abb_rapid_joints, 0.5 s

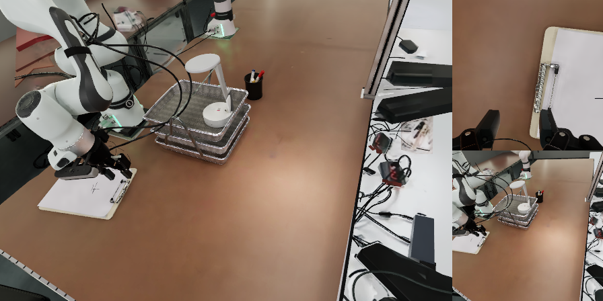R joints -37 -3 -17 -152 13 145 3, 250 -299 89, 8 11 -99, -92 -37 -11, 47. Camera 874 -568 739, -37 57 -74, 90 43 -12
MoveAbsJ [-37.4,-3.2,-16.8,-152.2,13.1,144.9,3.5], vmax, fine, tool0;
g_MoveTo 47.2;

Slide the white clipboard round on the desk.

MoveAbsJ [-38.2,-0.9,-16.6,-153.9,7.3,151.1,13.3], vmax, fine, tool0;
g_MoveTo 47.0;
